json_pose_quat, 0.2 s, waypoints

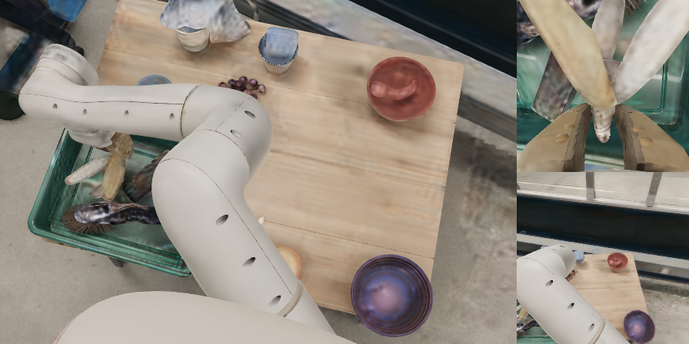R 518 374 63, -3 -20 -98, 15 97 -20, 27. Camera 146 10 1307, 30 6 -95, 20 -98 0
{"arm": {"position": [0.518, 0.374, 0.063], "rotation": [0.009, -0.074, -0.992, 0.101], "gripper": 0.027}}

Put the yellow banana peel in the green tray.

{"arm": {"position": [0.517, 0.375, 0.047], "rotation": [0.010, -0.075, -0.992, 0.102], "gripper": 0.000}}
